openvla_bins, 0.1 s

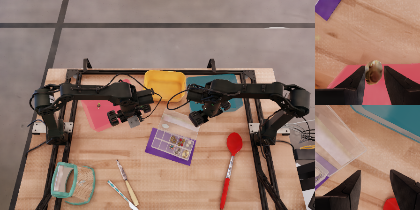R 223 60 1022, 4 46 89, 86 -46 21, 30. L -118 55 1024, 1 40 92, -92 37 -15, 20. Camera 1052, 0 -41 -91

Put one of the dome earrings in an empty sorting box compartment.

144 113 135 126 128 124 98 146 142 126 129 130 132 49
